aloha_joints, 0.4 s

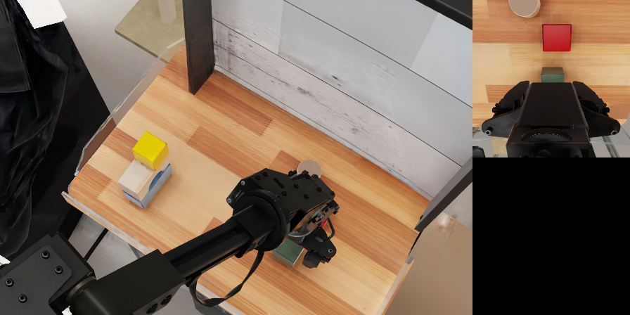R joints -14 10 34 1 47 -15, 263 -74 51, 1 -1 -100, -1 -100 1, 52. Camera 79 -120 773, 31 19 -93, 54 -84 0
[-0.243, 0.177, 0.586, 0.025, 0.827, -0.265, 0.92]

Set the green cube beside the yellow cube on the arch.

[-0.245, 0.215, 0.595, 0.029, 0.778, -0.273, 0.94]
